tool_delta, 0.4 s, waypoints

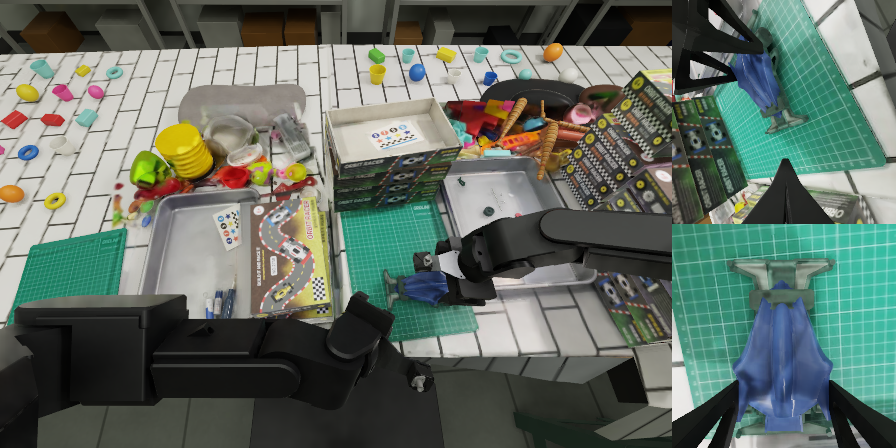R 192 543 178, -28 96 1, -2 -2 100, 65. L 68 503 113, 44 72 53, -34 68 -65, 0. Base. Camera 580, -1 87 49, 100 1 0

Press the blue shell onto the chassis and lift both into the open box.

R504496491501499500485 L501486487501500500500 B500500500
